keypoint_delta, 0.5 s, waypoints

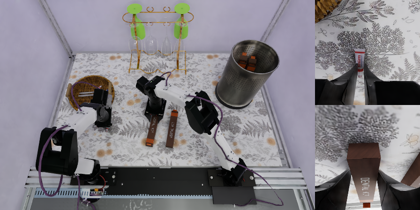R -21 931 456, 1 100 -2, 98 -1 -20, 41. L -258 924 419, 0 95 33, 100 1 -2, 10. Camera 943, 0 86 50, 100 1 0

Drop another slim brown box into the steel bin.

R500500500513500497485500503 L501500499493501498502500497
